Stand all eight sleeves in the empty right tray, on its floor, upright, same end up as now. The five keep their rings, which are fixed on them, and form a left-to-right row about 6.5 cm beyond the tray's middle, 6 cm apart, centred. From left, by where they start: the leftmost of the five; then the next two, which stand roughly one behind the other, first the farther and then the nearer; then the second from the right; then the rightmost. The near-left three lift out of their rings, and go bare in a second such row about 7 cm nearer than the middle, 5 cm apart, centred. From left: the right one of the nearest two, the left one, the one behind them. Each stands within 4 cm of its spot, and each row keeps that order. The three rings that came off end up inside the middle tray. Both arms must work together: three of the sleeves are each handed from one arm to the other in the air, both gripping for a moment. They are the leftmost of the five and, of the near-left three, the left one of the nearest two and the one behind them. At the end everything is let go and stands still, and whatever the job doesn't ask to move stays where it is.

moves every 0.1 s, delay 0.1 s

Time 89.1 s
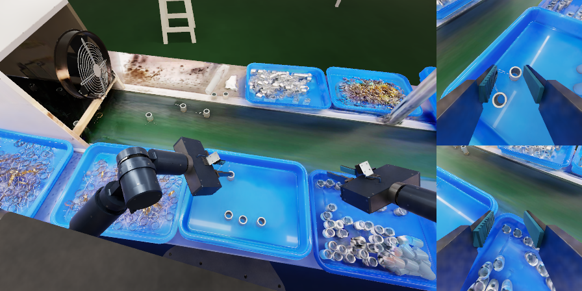C558 R585645317472571565592500539043e657597219 L500652326564570531544499410038e408637263 E514557

L448501536500484500500
L446501537500483500500
L446501536500483500500
L446500537500483500500
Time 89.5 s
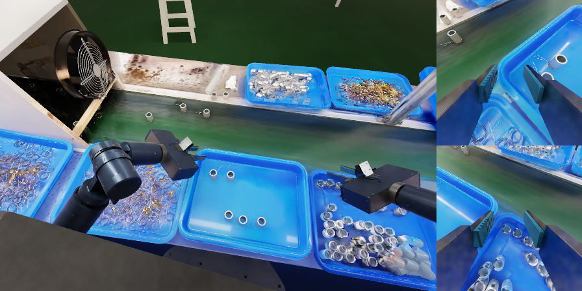C558 R585645317472571565592500539043e657597219 L476653342554571546565499424038e401637261 E514557

L446500537500483500500
L446500537500484500505
L446500537500484501505
L445499537501483501500
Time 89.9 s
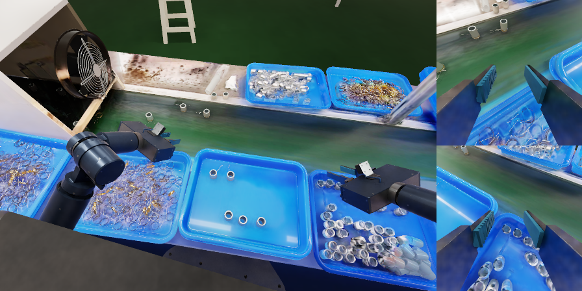C558 R585645317472571565592500539043e657597219 L452653358540571558582500443042e395637262 E514557

L446499537501483500500
L449500535500484500500
L453499533500486500500
L466503528500489500500
